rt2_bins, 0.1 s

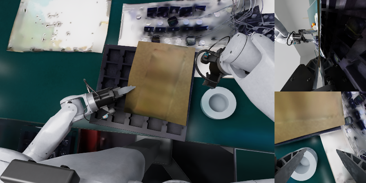R 370 -284 125, 8 23 -97, 94 -33 0, 82. L 296 8 131, 45 -86 -23, 4 27 -96, 2. Camera 166 -196 879, 14 23 -96, 10 -97 -22

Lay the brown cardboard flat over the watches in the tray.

0 128 128 128 128 128 128 2 128 128 127 128 128 128 255
